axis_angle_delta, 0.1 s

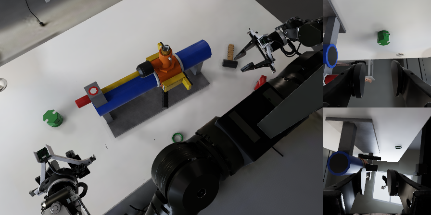R 195 -273 165, 20 89 -42, -98 17 -12, 42. L 229 367 221, 71 -4 -71, 6 100 0, 38. Camera -6 206 852, 30 -21 -93, -58 -82 0

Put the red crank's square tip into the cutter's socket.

right position: -2.9 -4.5 -2.8; rotation: -0.47 -0.18 0.86 11.4; gripper: 4.2
left rotation: 0.54 -0.22 -0.82 0.1; gripper: 3.9
